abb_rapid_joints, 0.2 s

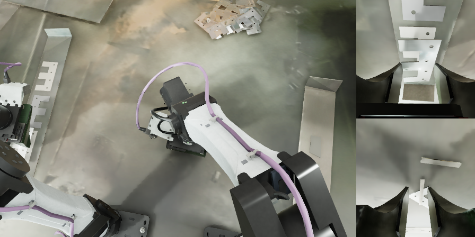R joints 37 100 59 -48 0 -50, 236 -29 23, 2 1 -100, 100 -6 1, 28. L joints 57 108 74 -54 0 51, 158 459 42, 3 4 -100, 9 -100 -3, 48. Camera 67 4 696, 33 6 -94, 17 -99 0
T_ROB_R: MoveAbsJ [36.6,100.2,59.4,-48.1,0.1,-49.9], vmax, fine, tool0;
T_ROB_R: g_MoveTo 28.2;
T_ROB_L: MoveAbsJ [56.6,108.1,74.3,-53.6,0.0,51.3], vmax, fine, tool0;
T_ROB_L: g_MoveTo 48.2;

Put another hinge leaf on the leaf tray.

T_ROB_R: MoveAbsJ [36.5,101.9,61.0,-48.3,0.0,-49.9], vmax, fine, tool0;
T_ROB_R: g_MoveTo 28.3;
T_ROB_L: MoveAbsJ [56.4,110.8,74.5,-53.6,-0.2,51.1], vmax, fine, tool0;
T_ROB_L: g_MoveTo 38.1;
